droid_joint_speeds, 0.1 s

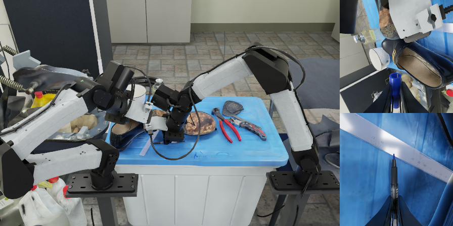R joints 67 120 81 -30 5 -32, 195 115 16, 22 29 -93, 96 11 26, 8. L joints -41 24 35 -56 -19 77, 166 236 172, 72 -20 -67, -62 25 -74, 12. Camera -613 120 702, 82 -2 -57, -2 -100 0

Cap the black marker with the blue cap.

[0.05, -0.18, 0.12, -0.43, 0.01, 0.05, 1.00, 0.00, 0.00, 0.00, 0.00, 0.00, 0.00, 1.00]
